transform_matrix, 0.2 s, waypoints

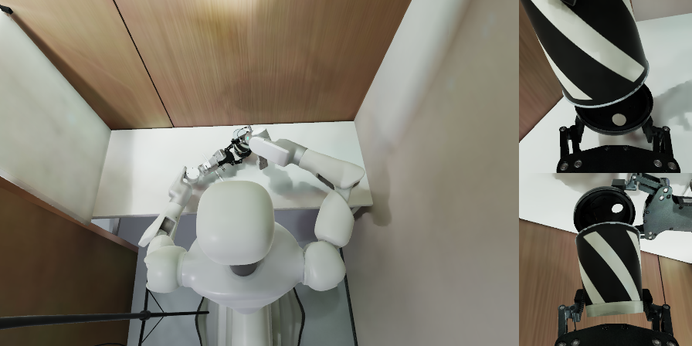R 588 30 218, 57 37 -73, -54 84 1, 68. L 592 50 80, 56 -82 -13, -81 -51 -30, 68. Camera -113 -45 1230, 45 0 -89, -1 -100 0
right matrix: -0.619 -0.540 0.571 0.588 -0.391 0.842 0.371 0.030 -0.681 0.007 -0.732 0.218; gripper: 0.068
left matrix: -0.176 -0.807 0.564 0.592 -0.272 -0.510 -0.816 0.050 0.946 -0.297 -0.130 0.080; gripper: 0.068

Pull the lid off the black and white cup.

right matrix: -0.617 -0.533 0.578 0.590 -0.389 0.846 0.364 0.026 -0.684 0.000 -0.730 0.219; gripper: 0.064
left matrix: -0.172 -0.808 0.564 0.593 -0.266 -0.514 -0.816 0.051 0.949 -0.290 -0.127 0.080; gripper: 0.029
